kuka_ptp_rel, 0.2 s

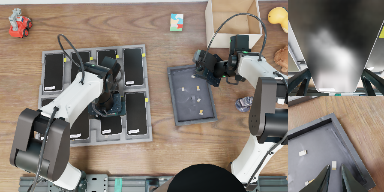R joints -5 115 70 -31 -40 -69, 403 -178 42, 23 61 -76, 93 -36 -1, 19. L joints -20 100 63 -64 7 -25, 231 147 62, -21 -5 -98, 11 -99 3, 76. Camera 18 15 885, 33 1 -94, 0 -100 -2

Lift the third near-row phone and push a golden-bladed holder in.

R: PTP_REL {A1 -0.36, A2 0.24, A3 -0.17, A4 0.37, A5 0.10, A6 -0.17}
R: GRIP(20.0)
L: PTP_REL {A1 -0.13, A2 -0.34, A3 -2.30, A4 2.83, A5 -0.23, A6 -0.05}
L: GRIP(60.4)
